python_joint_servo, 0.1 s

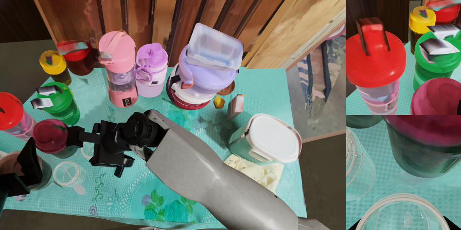R joints -15 -19 49 91 14 -35 51, 447 119 59, 4 62 -78, 100 -8 -1, 58. L joints -31 3 4 -125 4 27 1, 438 259 191, 92 2 -40, 2 -100 0, 89. Camera 309 18 646, 35 -20 -92, -13 -98 16
right.servo_j([-0.266, -0.336, 0.847, 1.589, 0.242, -0.616, 0.894])
right.gripper.move(0.058)
left.servo_j([-0.549, 0.054, 0.065, -2.178, 0.074, 0.468, 0.013])
left.gripper.move(0.089)

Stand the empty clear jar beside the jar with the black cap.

right.servo_j([-0.274, -0.345, 0.843, 1.628, 0.241, -0.654, 0.912])
right.gripper.move(0.052)
